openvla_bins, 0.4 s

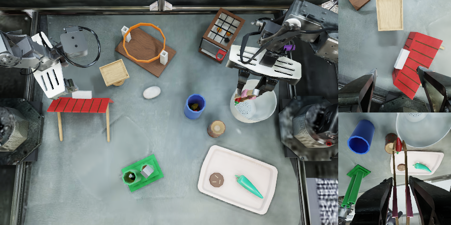R 185 -46 634, -13 49 86, 96 29 -2, 21. L -259 -94 694, 22 11 97, 39 90 -19, 65. Camera 845, 2 -21 -98

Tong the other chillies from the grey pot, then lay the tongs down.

97 129 139 120 142 207 0 128 128 128 128 128 128 255
